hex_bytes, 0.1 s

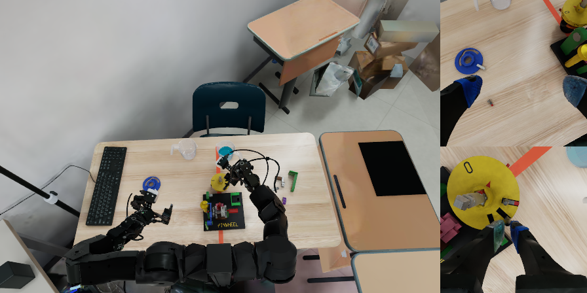R 26 1145 487, -26 95 19, 58 0 81, 6. L -257 1042 344, 29 67 68, 92 1 -40, 91. Camera 1242, -1 87 50, 100 2 0

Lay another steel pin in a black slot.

800800800800800800FFF800800800800800800000
